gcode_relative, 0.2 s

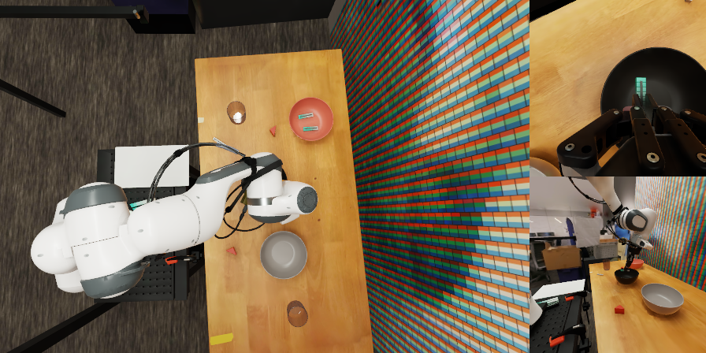R 493 166 107, -36 14 -92, 39 92 -1, 12. Camera 502 87 1246, 0 11 -99, 100 1 1

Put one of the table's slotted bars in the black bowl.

G91 G1 X0.0 Y0.0 Z0.0 A0.0 B0.0 C0.0 S0.0
